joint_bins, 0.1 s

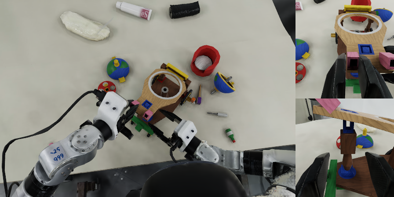R joints -44 -54 84 -20 41 -28 -29, 262 2 103, 72 70 -1, 70 -72 0, 46. L joints -38 62 -2 -38 -87 59 13, 288 61 171, 63 -64 -43, -71 -71 2, 14. Camera 94 49 686, 37 -5 -93, -13 -99 0

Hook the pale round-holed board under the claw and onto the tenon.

128 128 128 128 128 128 128 142 130 127 128 128 132 126 124 0
